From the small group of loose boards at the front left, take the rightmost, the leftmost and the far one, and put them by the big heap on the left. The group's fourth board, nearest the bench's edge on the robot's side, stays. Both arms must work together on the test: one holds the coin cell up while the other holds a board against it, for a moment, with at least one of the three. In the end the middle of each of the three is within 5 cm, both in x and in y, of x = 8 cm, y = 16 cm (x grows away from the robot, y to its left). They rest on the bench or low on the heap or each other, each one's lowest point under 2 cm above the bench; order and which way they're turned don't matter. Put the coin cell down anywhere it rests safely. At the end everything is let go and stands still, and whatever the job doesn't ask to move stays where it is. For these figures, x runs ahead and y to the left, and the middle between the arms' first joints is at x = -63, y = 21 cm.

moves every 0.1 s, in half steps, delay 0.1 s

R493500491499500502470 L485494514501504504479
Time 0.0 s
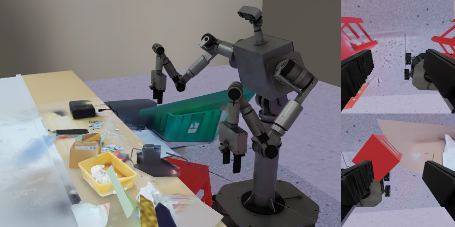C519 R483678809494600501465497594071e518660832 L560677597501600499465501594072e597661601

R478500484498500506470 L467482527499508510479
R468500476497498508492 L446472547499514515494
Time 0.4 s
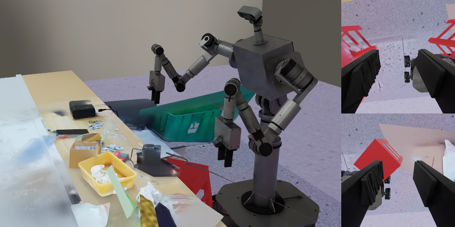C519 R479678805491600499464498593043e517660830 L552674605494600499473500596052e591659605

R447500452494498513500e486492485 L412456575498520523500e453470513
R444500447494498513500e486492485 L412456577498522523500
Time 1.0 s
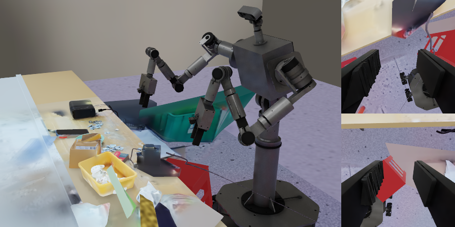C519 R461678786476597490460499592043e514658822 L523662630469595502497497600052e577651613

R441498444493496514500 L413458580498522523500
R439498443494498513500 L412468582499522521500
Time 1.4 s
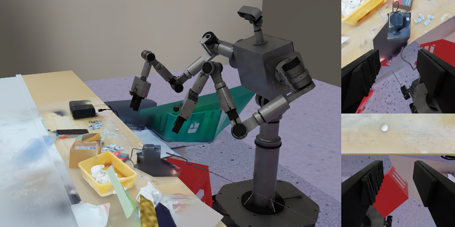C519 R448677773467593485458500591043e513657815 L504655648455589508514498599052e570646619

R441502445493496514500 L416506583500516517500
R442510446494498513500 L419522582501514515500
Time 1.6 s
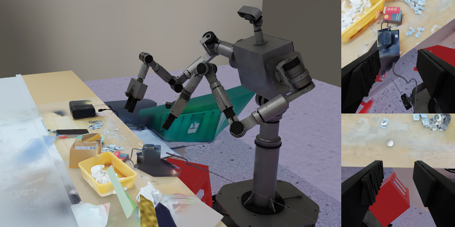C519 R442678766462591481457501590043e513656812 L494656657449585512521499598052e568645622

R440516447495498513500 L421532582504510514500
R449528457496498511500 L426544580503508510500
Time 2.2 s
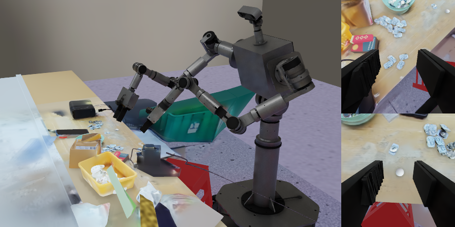C519 R428685753454585475454501589043e514655807 L469672683440578520531499595052e567645635

R490522503 L460582535501504504500
R494516506 L476564519e501500504
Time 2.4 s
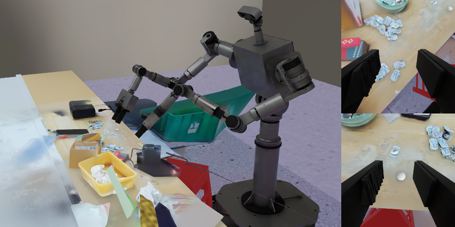C519 R427688752453584474454501589043e514656807 L463680689439576522533500594052e567645638

R494512504 L489544509e498496493
R494510504 L494528500
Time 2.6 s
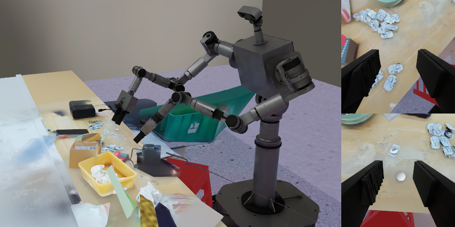C519 R426689752453585474454501589043e515656808 L461688691439576522534500594052e568646639

R494508504 L496514501
R494504504 L495506502
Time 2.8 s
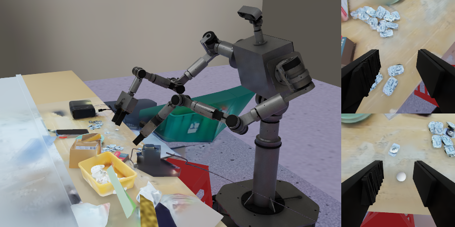C519 R426690751453585474454501589043e515657808 L461690691438576522534501594052e568646639

R494504506 L496502501
R494502506 L497500501
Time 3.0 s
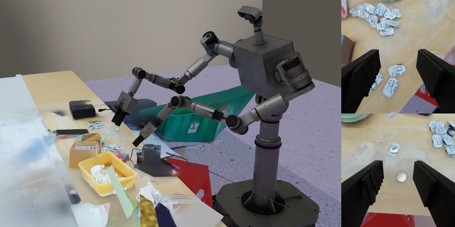C519 R426691751453585474454501589043e515657808 L460692691438576522534501594052e568646639

R496502505 Le494492485
R494500504 L497494501e493490485
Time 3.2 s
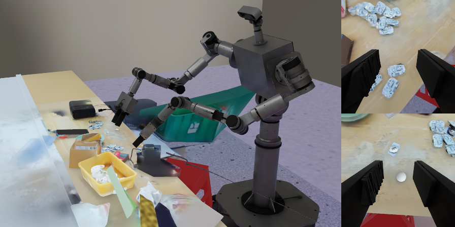C519 R426691751453585474454501589043e515657808 L461693691439576522534500594052e568646639

R494500506 L498494499
R494500506 L497492501
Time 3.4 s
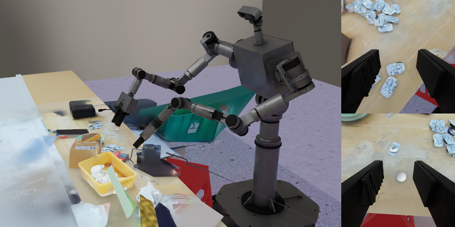C519 R426691751453585474454501589043e515657808 L461694691439576522534501594052e567645638

R496500505 L497492501
L497492501
L497494501
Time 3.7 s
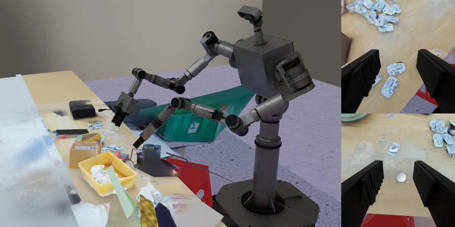C519 R426692752453585475454501589043e515657808 L461694691439576522534501594052e567645637

hold
hold
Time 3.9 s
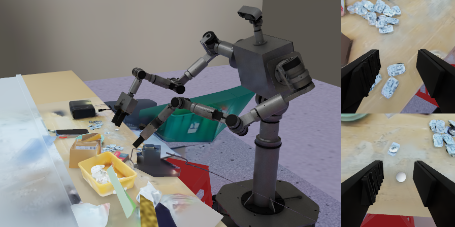C519 R426692752453585475454501589043e515657808 L461693691439576522534501594052e567645637

hold
hold
R496516505500500500489 L499512497500500500491
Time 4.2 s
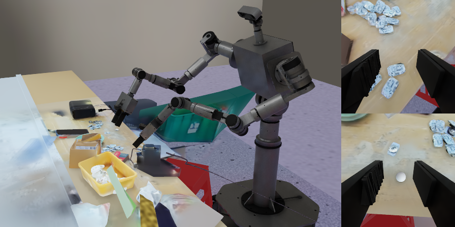C519 R426692752453585475454501589043e515657808 L461693691439576522534501594052e567645637

R493532508500500500489 L499524497500500500491
R496534505 L499522497
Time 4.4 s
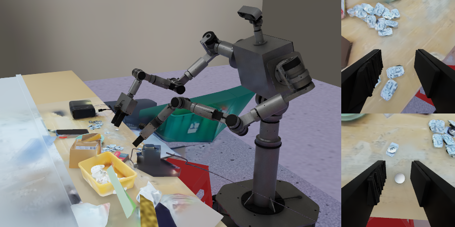C519 R425694752453584475454501589034e516657808 L460693691438575523534500594045e567645637

R499530502 L499522496
R502520501 L498514499
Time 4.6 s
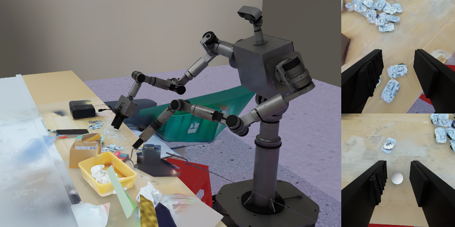C519 R425697753452584475454500589033e516658809 L460696690438575523534500594044e568646637

R501514503 L500510500
R500508500 L500506500e495494490
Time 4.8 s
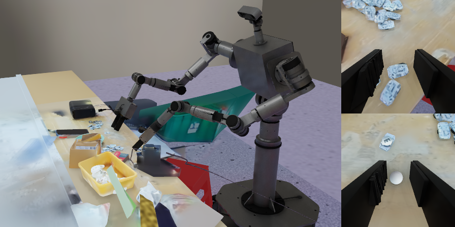C519 R425699753453584475454500589033e517658809 L460697690438575523534500594044e568646638

R500506500 L501506498e494492487
L501504498
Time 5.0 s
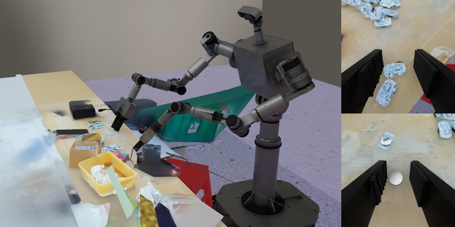C519 R425699753453584475454501589033e517659809 L460698691438576523534500594044e568645637

hold
hold
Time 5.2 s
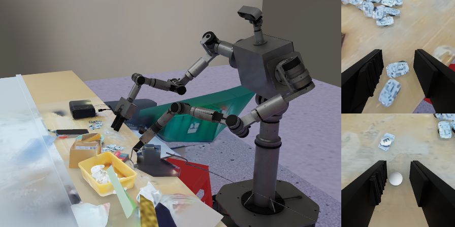C519 R424699753453584475454501589033e517658809 L460699690438576522534500594044e567645636

hold
hold
R500500500502500501477 L500500500500500500477
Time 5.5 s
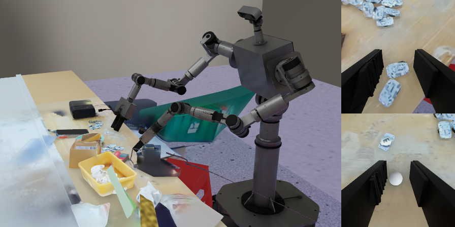C519 R424699753453584475454501589033e517658809 L460699690438575522534500594044e567645636

R500502500503500499477 L500500500500500500477
R503502499501500498493 L500500500500500500493
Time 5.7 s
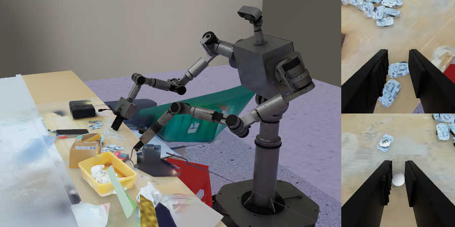C519 R424699753452584475454500589018e517658809 L460699690438575522534500594028e567645636

R500498500500500500493 L500500500500500500493
R500500500500500500493 L500500500500500500493
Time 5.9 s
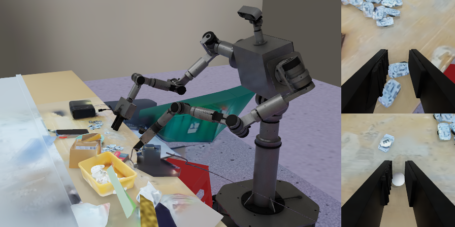C519 R424699753452584475454500589018e517658809 L460699690438575522534500594028e567645636

R501484498 L500486500
R503466499499502497490 L500474500
R510458484483512483490 L496458505493510508490
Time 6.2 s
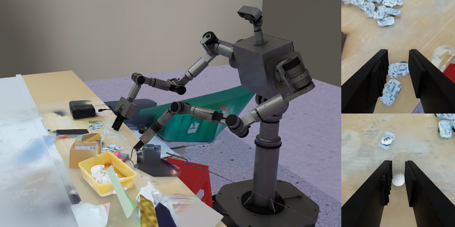C519 R426699753454585476454501589018e516658809 L460697690439576522534501594028e567645636

R517454468466520469490 L494446513488520517490
R520460456458526462490 L491456520480530527490
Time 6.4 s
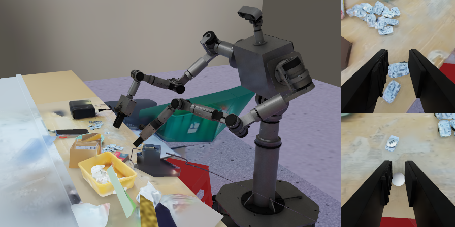C519 R427694751460587471460512591018e514656807 L460692691437574523539505592028e567644635

R525472454453530454490 L490470524473538535490
R527476452451530453490 L492480523470542536490
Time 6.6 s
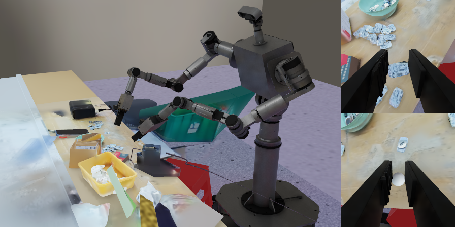C519 R430691747470587460474533591018e512653804 L458687694431568526549518585028e567644632

R527476452451530453490 L490480522470542536490
R527476452451530451490 L490482522470542536490
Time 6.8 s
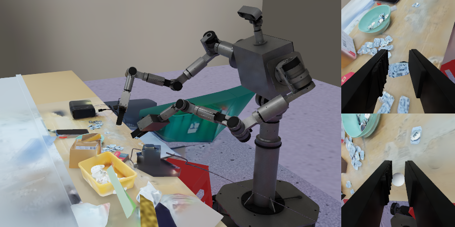C519 R433688741480582447493553584018e511651802 L457684697426560530559535573028e568645629

R527476452451532451490 L490482522470542536490
R527476452451532453490 L489482526473538535490
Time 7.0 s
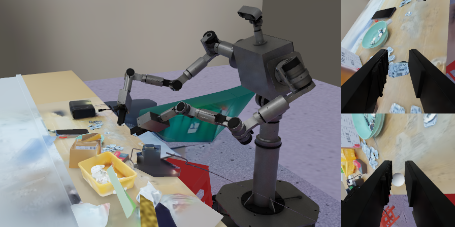C519 R436685736487574434514568572018e512651801 L456682700424553537564551558028e568645627

R527476452451530453490e523520500 L488482528474536531490
R526482456458526458490e528522499 L484486533482526521490
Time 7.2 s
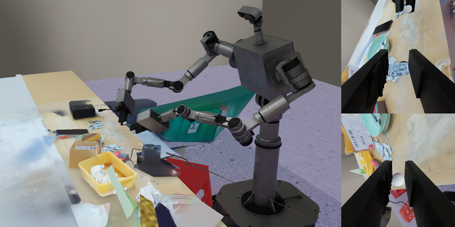C519 R439682730491561421535576555018e514652800 L455679704423547544563565542028e568644625

R524488462466522465490 L482490534488514515490
R521494463476514477490 L488494530493508508490
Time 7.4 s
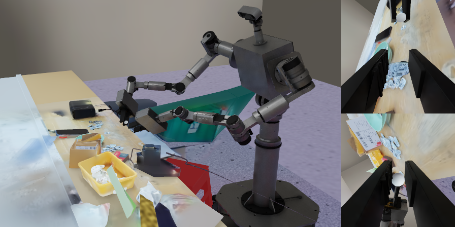C519 R441680726492550414551576540018e517654799 L452678706423544547561572533028e566642625

R516498465487506489490 L492496523
R511498474495502496490 L495496520
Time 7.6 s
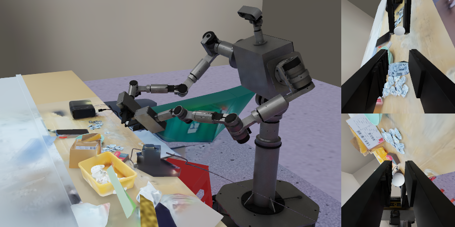C519 R443680722492544411558575531018e520655797 L452677710424543548560574530028e565641628

R508500482 L496500511
R506500487e501506509 L497498508
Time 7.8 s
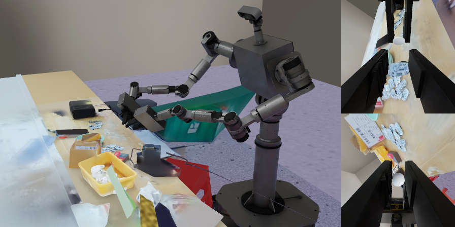C519 R444680719492543410560575530018e521656796 L451677711424543548560574530028e564640630

R503500492e500506513 L498498506
hold
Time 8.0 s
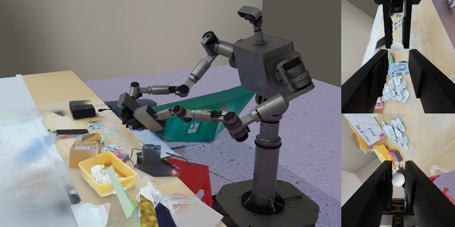C519 R445679718491542410559575530018e521656797 L451677712424543548560574530028e564640631

hold
hold
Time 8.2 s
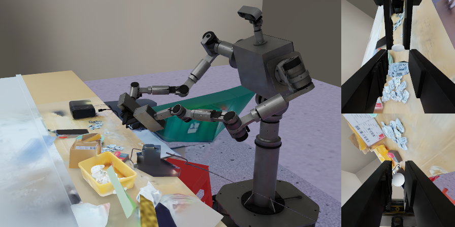C519 R445680718491543410559575530018e521656797 L451677712424543548560574530028e564640631

hold
L500494513
L500488523
L498490523
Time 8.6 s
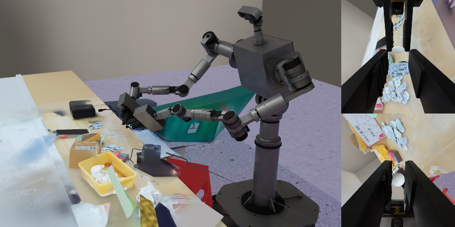C519 R445680718491543410559575530018e521656797 L451676714424543548560574529028e564639632

L495494520
L495498513
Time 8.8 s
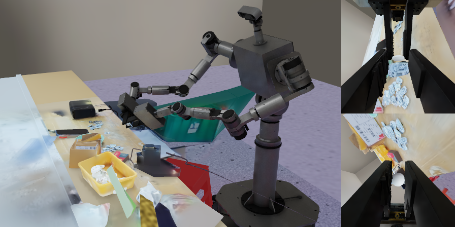C519 R445680718491543410559575530018e521656797 L450675716424543548560574529028e563639634

L497498509
L499500504
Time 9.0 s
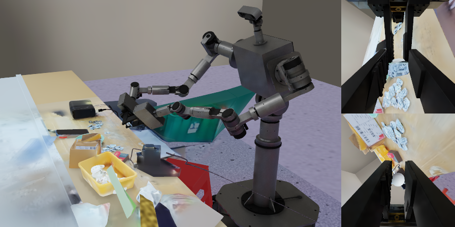C519 R445680718491543410559575530018e521656797 L450675717424543548560574529028e563638635

L499500502
hold
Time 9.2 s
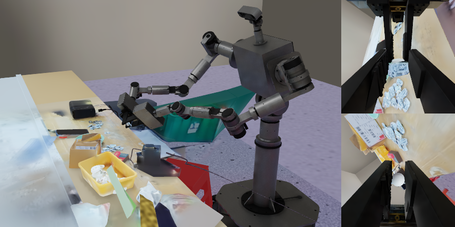C519 R444680718491543410559575530018e521656797 L450675717424543548560574529028e563638636

hold
L501498503
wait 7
R494498517502498501490 L505502487
R488498536503496503490 L509504475
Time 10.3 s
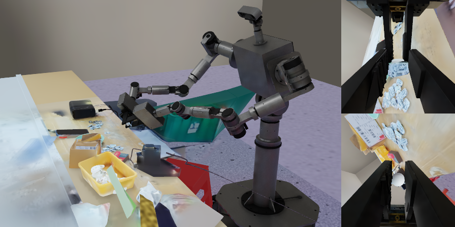C519 R445680718492543410559575530018e521656798 L450675718424543548560574529028e563638635

R484504535515484524490 L505510455507488492490
R484510528527474543490 L500514439516478484490
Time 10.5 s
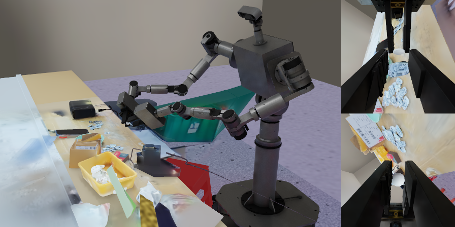C519 R443680722493546411555576535018e519656800 L451675715423543547561573531028e564639633

R486514523535468552490 L488518438525468477490
R488516517537462557490 L479520444531460471490
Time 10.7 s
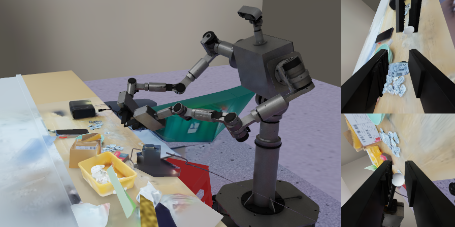C519 R442682725494554416536580549018e516654802 L450677707422546543562565543028e565641631

R487516514537462557490e478490516 L479522446535458468490
R487516514539462558490 L476518447536456468490
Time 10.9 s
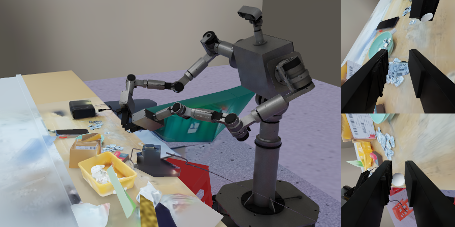C519 R441684727492564424509577564018e513653803 L448679701421550536561552561028e566642632

R488516517539462558490 L474516447535456468490
R488516515539462558490 L476518447535456468490
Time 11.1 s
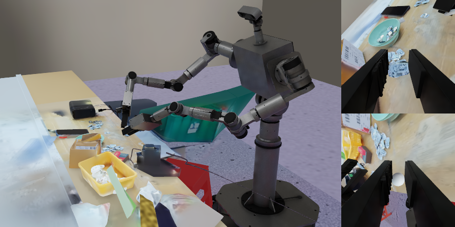C519 R440686729487573433483565574018e512653804 L445682695422556529554535577028e565641635

R489516513540462556490 L475524451531458471490
R488516515539462558490 L476534454531462473490
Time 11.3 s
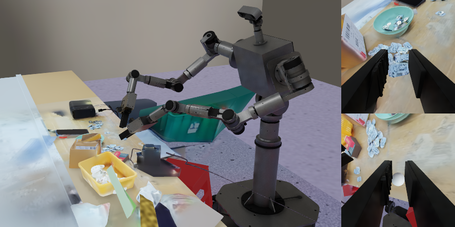C519 R438687730479578441458547578018e513654805 L442685689425562524543518589028e563639638

R489522513535464552490 L481538468521474482490
R492530512533468545490 L487542483510486491490
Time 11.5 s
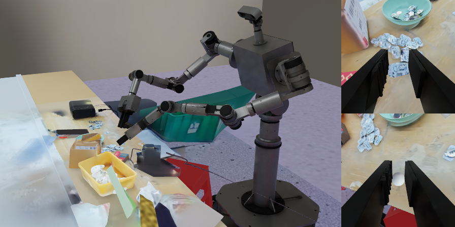C519 R436689731469580449439525575018e514655807 L440689684428566521532505595028e561635642

R495534509521480531490 L494534494504494495490
R500542506510490514490 L497524497
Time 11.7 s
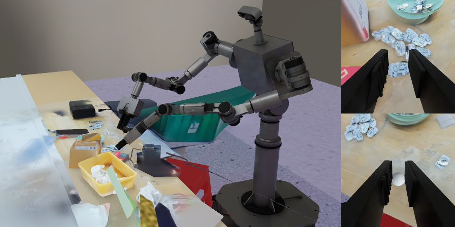C519 R435692732462580454429506570018e515658809 L439693682429568520528501596028e560633645

R501534503504496506490 L498518499
R500522500 L499512502
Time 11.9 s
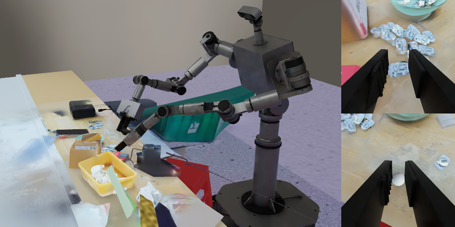C519 R435696733459580455427501568018e517659811 L439695682429568520527501596028e560632648

R500514500 L500508500
R502510501 L500506500
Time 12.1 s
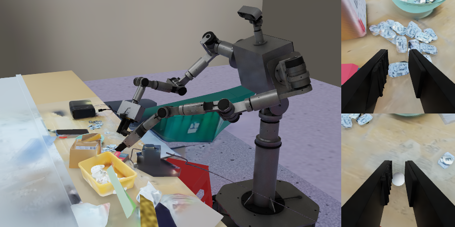C519 R435698733459579455427501568018e518660811 L438697682429568520527501596028e560632649

R500504500
hold
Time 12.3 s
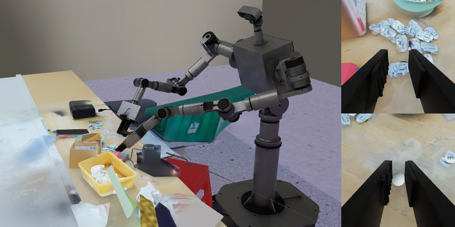C519 R435699733459579455427501568018e518660811 L438697682429568520527501596028e560631650

hold
hold
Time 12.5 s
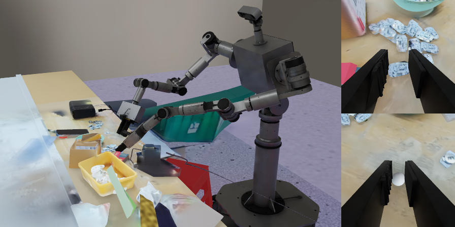C519 R435699733459579455427501568018e518660811 L438697682429568520527501596028e560631650

hold
R500500500500500500514 L500500500500500500514
R500498500500500500513 L500500500500500500510
